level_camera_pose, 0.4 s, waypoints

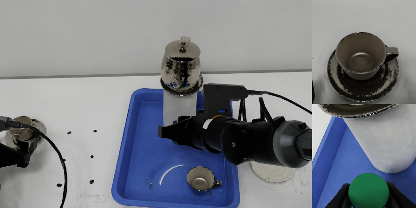R 45 521 422, -37 63 69, 93 31 22, 29. L -341 571 428, 15 57 81, 98 0 -18, 99. Camera 620, -2 73 68, 100 3 0
R511630355463563569593531522029 L415643357515557581598500482099

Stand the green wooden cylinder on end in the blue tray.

R506634355460557572589505545016 L415643357515557581598500482100
